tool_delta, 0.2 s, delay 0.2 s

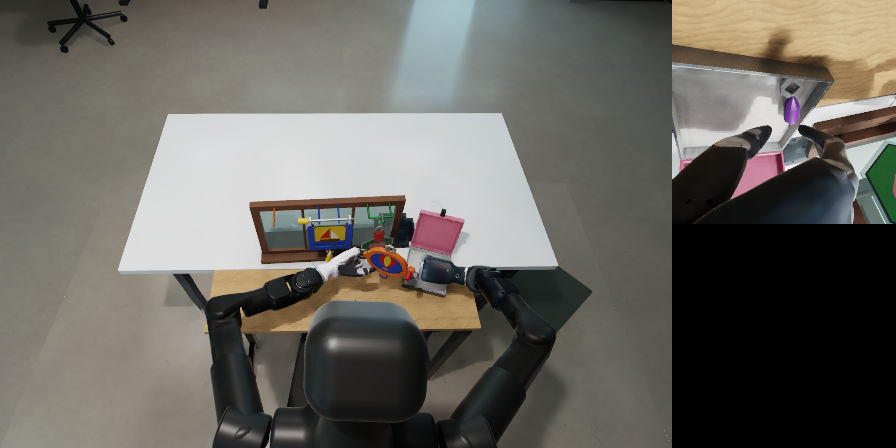R 288 1152 583, -25 83 50, -97 -24 -8, 25, tips 1 91 168, 1 137 181, -12 97 120, -32 101 120, -51 103 118. L 130 1020 537, 92 -2 -38, 38 8 92, 12, tips -13 114 154, -13 154 160, 5 116 106, 20 117 104, 41 119 104. Camera 1200, 1 83 56, 100 -1 0

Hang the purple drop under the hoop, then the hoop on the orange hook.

R499504516501501497506t500500500i500499500 L499501498500500500488t500500500i500500500m500500500
